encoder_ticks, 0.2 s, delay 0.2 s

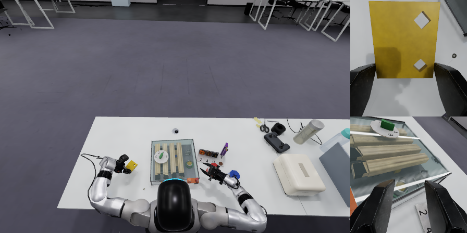R joints 47 -89 -14 -21 50 -29 23, 244 -173 167, 64 71 -31, 76 -52 38, 29. L joints -58 87 -61 11 -47 50 -64, 265 275 98, 15 -36 -92, -61 -76 20, 58. Camera -108 13 1027, 65 -3 -76, -3 -100 2
2587,1036,1886,1814,2615,1723,2311,29,1390,3034,1351,2174,1512,2612,1321,58

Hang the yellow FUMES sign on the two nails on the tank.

2349,1006,2072,1822,2507,1720,2276,29,1337,2986,1386,2127,1435,2682,1292,16
